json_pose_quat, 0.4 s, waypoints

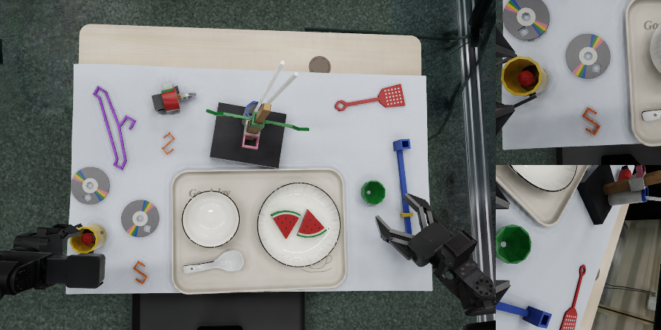R 255 -354 66, 69 49 -54, 59 -81 1, 71. L 185 282 116, 2 -14 -99, -100 3 -3, 49. Camera 298 16 867, 6 -8 -100, 1 -100 8
{"right": {"position": [0.255, -0.354, 0.066], "rotation": [0.144, -0.833, -0.274, -0.459], "gripper": 0.071}, "left": {"position": [0.185, 0.282, 0.116], "rotation": [0.041, 0.694, -0.716, 0.059], "gripper": 0.049}}

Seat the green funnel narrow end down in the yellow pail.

{"right": {"gripper": 0.072}, "left": {"position": [0.167, 0.332, 0.124], "rotation": [0.142, 0.756, -0.602, 0.215], "gripper": 0.087}}
